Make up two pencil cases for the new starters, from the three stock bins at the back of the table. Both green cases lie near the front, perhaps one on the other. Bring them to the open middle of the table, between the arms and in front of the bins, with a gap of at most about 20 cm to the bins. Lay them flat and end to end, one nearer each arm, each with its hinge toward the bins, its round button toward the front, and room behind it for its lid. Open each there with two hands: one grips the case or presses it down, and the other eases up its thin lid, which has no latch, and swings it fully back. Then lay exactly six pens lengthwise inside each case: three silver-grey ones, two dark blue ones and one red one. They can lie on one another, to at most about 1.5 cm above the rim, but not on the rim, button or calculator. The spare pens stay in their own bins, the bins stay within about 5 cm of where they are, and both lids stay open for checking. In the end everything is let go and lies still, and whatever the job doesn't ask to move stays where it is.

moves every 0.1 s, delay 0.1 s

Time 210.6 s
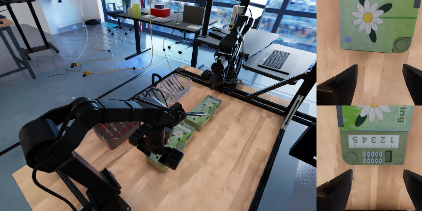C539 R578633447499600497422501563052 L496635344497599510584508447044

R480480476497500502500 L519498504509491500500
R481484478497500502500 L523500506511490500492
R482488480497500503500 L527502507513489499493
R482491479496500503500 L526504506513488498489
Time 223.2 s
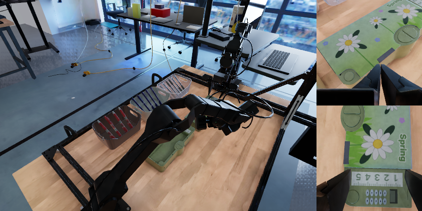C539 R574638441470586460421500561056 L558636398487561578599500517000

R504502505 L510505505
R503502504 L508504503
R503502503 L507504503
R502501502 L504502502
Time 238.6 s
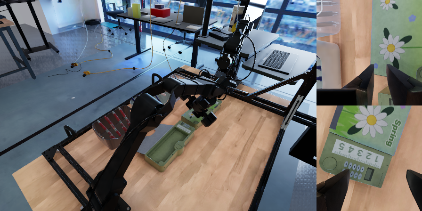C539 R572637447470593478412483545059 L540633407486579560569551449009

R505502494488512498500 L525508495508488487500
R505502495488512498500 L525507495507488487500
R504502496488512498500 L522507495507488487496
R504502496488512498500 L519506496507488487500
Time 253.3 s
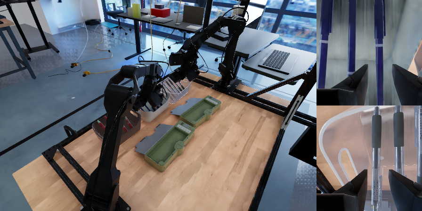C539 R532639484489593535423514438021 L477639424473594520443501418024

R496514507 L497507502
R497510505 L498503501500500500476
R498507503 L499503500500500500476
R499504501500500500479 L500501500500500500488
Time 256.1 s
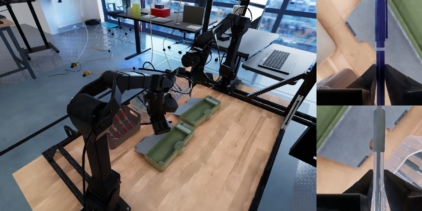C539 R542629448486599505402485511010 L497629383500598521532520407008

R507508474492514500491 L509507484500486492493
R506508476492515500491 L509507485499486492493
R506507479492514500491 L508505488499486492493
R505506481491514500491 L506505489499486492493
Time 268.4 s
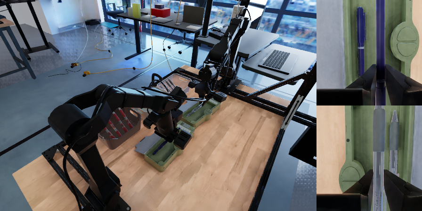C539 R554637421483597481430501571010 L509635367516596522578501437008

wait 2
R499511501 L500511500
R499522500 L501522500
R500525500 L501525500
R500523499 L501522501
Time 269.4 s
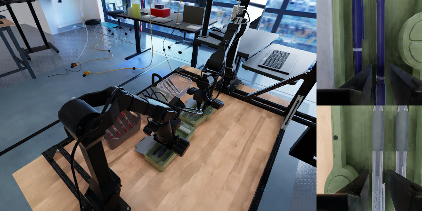C539 R553647422483597482430501572018 L509646367517596522578501438016

R501491501 L500491499
R501482501 L499483498
R502469501 L498470497
R503462502 L498462497
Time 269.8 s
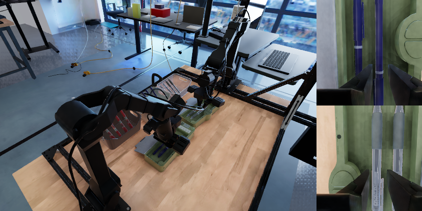C539 R554643422483597482430501572017 L508641366516596521578501437015

R493463516503493502500 L494463514502507502500
R484470531507486503500 L489469531504514504500
R484479528508485504500 L488474536505516505500
R490486518506487503500 L490478531503513504500
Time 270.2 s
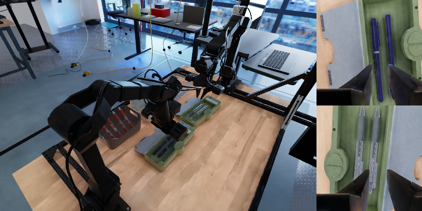C539 R550630429483597485422496563017 L505628374516596522570505429015

R493490513505490502500 L491480529502511503500
R494493510503493502500 L493487520502507502500
R492493514505490502500 L494490518503510503500
R489491520508486503500 L494491522503515505500
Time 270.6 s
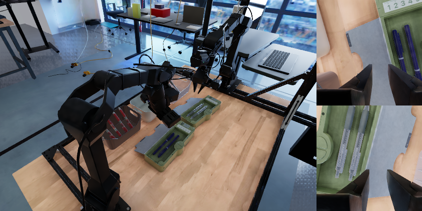C539 R547626435482598488414490551017 L502621384515596523558510419015

R486492525509483503500 L491492527504519506500
R486495526509483502500 L491495527504518506500
R485498526509483502504 L491500528504518506505
R486501525509482502500 L492502528504518506505
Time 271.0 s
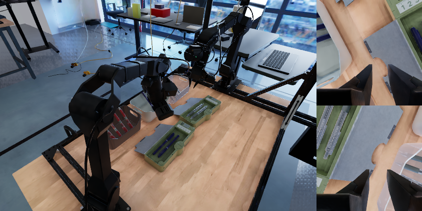C539 R542623444482598495406484530018 L499619394514596524537517409016

R485505525509483502500 L492505527504518506500
R485507525509483502500 L492507527503518506500
R486507525509483501500 L492507527503518506500
R486508525510483501500 L492507527504518506500
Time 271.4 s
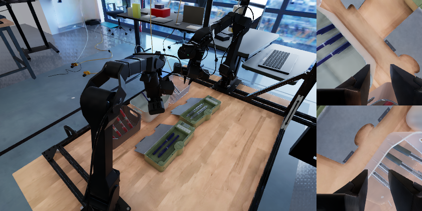C539 R536625454481598501402480504021 L496621405513596525511523403020

R487508523510483500500 L492508527504518506500
R487509522509483500500 L492508528503518506500
R489508519509483500500 L491508526503517507505
R490507517510483500500 L492508524503518506505
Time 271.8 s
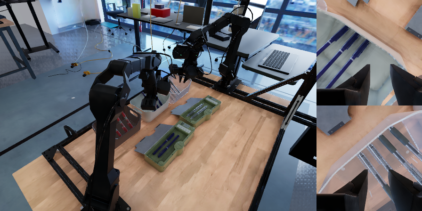C539 R531628464480598508404482478021 L493624416511596526485527405020

R492506513510483499500 L494508521503518506500
R493506512509483498500 L494508519503518507500
R494506510509483498500 L496506516503518507500
R495505508510483499500 L495506515503518507500
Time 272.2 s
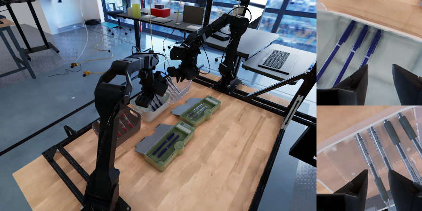C539 R527631469479597515412488453021 L490628424510596527459528413024

R496504507510484498500 L496506512503518506500
R497504506510484498500 L496505510503517507500
R498502503505490499500 L498503506502510504500
R498502503505491499500 L499503505501511504500
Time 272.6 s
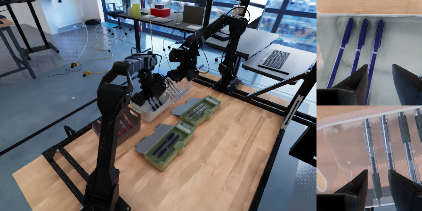C539 R526633471477595522425497434021 L489630428509596528438527426024

R498502503506491498500 L499504505501513505500
R499502502504493498500 L499502504502511504500
R499501502501497500500 L499502503501508503500
R498501502 L499503504501507503500
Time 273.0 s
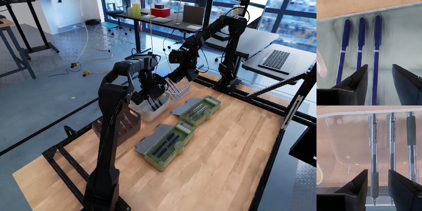C539 R525634472477594524432502427021 L489631429508596528427525437024

R499501502 L499502504501507503500
R498501502 L499502503501503501500
R499502502 L499502504
L498503503
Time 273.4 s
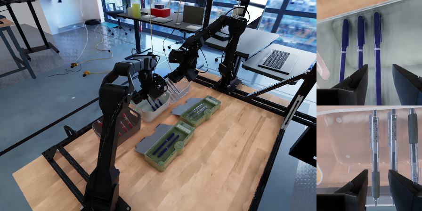C539 R525634473477594524432502427021 L488632431508595529422524442024

L499503503
L500502502
hold
hold
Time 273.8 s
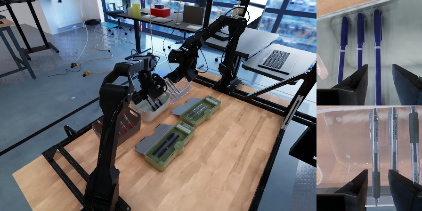C539 R525634474477594524432502427021 L488633431508595529422524442024

hold
L499509506
L498518511
L497521512
L498519511
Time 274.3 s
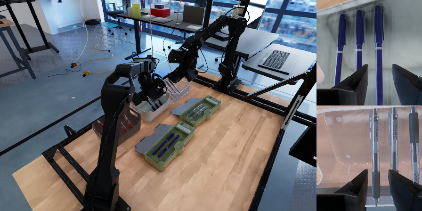C539 R525634474477594524432502427021 L487637434508596529422524442024

L499511507
L499506504
L499502502500500500476
L500501501500501500476
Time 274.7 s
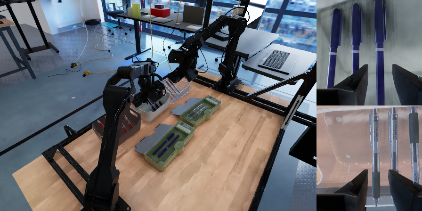C539 R525634474477594524432502427021 L487642436508596529422524442018

L501500501500501500488
L500499500500500500493
L498487499500500500493
L497475498500500500493
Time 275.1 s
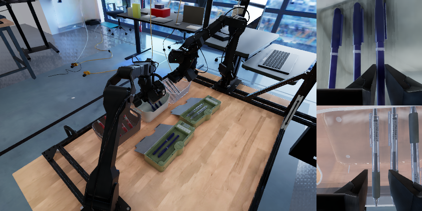C539 R525634474477594524432501427021 L487641437508596528421523443008

L499458498500494497493
L501449497499488494493
L512458495499484492493
L523474492499484492493
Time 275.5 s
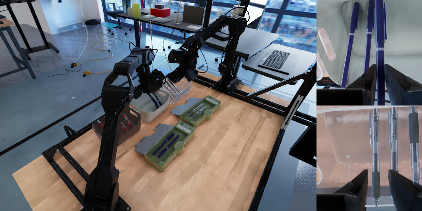C539 R525634474477594524432501427021 L487623436510595529432527432008

L530490491498485492493
L528495493498485492493
L528500493498485492493
L529502493498485492493
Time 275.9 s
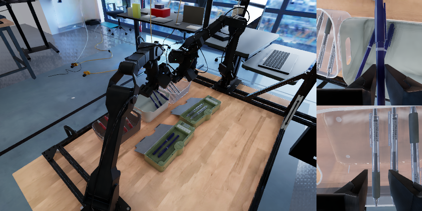C539 R525634474477594524432501427021 L498621433513595529448531420008

L529503493498485492493
L528503493498485492493
L528505493497485492493
L528505493497485492493
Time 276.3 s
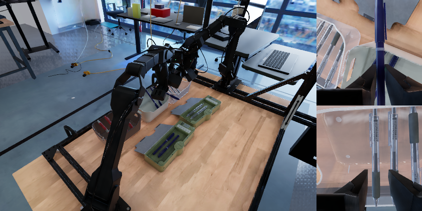C539 R525634473477594524432501427021 L509622430516594529470533411008

L528506493497485492493
L527507493497485492493
L527510493497485492493
L527510493497485492493
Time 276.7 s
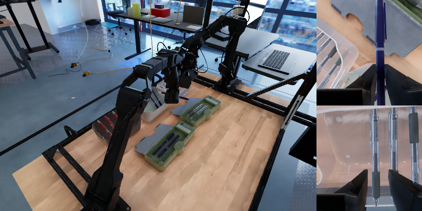C539 R525634473477594524432501427021 L520625427519593530493532405008

L527510494496485492493
L526510494496485492493
L525509494496485492493
L523508495496485492493
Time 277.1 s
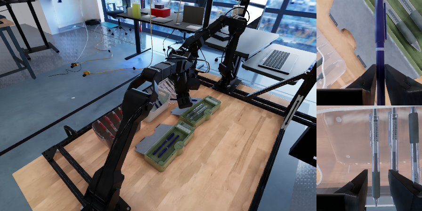C539 R525634473477594524432501427021 L532629424523592530520526405008

L520507495496485492493
L517505496496485492493
L514505497496485492493
L513504497496486492493
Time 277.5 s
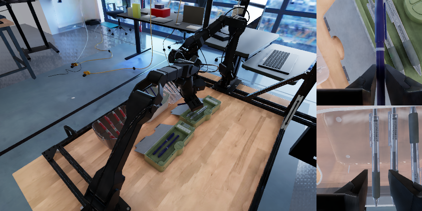C539 R525634473477594524432501427021 L538632423526592531539519410008

L511505498495486492493
L509504498495486492493
L505502499497491495493
L505501499497491495493
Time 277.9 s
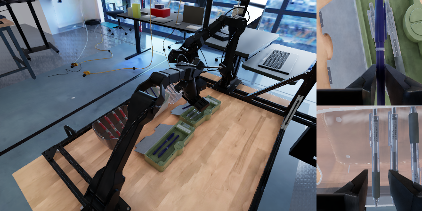C539 R525634473477594524432501427021 L542633422529591531557509419008

L505501499496490495493
L504501499497491495493
L504501499498494497493
L503501499498495497493
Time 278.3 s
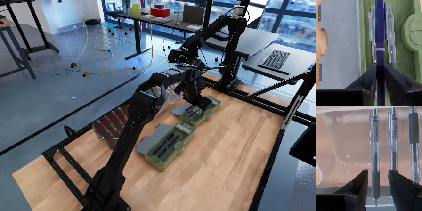C539 R525634473477594524432501427021 L544634421531590531567502426008

L504501499499497498493
L503502499
L503502499
L503501500
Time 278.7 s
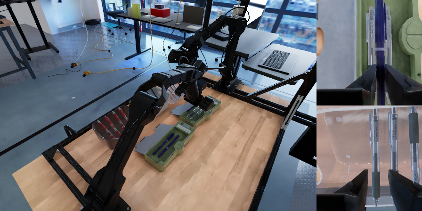C539 R525634473477594524432501427021 L545635421531590530570500428008

hold
hold
hold
hold
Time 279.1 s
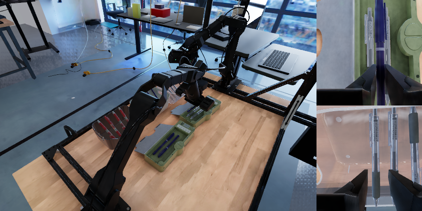C539 R525634473477594524432501427021 L546635421531590531569500428008

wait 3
R497509503500499500500 L501508500
R494520506 L501518499
R493523507 L499522499
R493520506501499500500 L499520500
R495512504 L500512500500500500514
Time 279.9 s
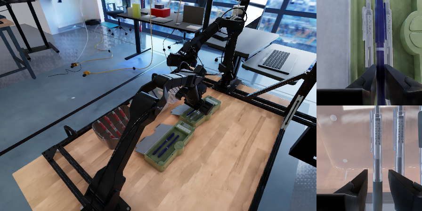C539 R523641476476594524432502426021 L546641420532590531569500428008

R497507503 L500507500500500500508
R499503502500501500479 L500502500500500500505
R500502501500500500479
R500500500499500500491 L499492499
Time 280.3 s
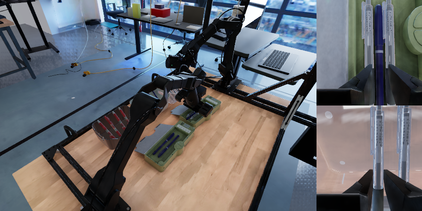C539 R522644476476594524433502426010 L546643420532590531569500428015

R500499501500500500491 L498485497
R500487502500500500491 L497476497
R500474503 L496471497
R501465502497504501491 L488475490501504503500
